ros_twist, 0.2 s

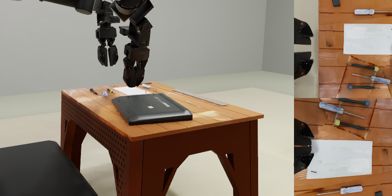R 396 91 47, 0 32 -95, 100 0 1, 2. L 400 345 102, 0 -15 -99, -100 -1 0, 14. Camera -176 -1091 284, 46 86 -22, 88 -48 -1

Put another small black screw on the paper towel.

right_twist: {linear: {x: 0.002, y: 0.014, z: -0.042}, angular: {x: 0.05, y: 0.01, z: 0.01}}
right_gripper: {position: 0.000}
left_twist: {linear: {x: 0.000, y: 0.000, z: 0.000}, angular: {x: 0.00, y: 0.00, z: 0.00}}
left_gripper: {position: 0.014}
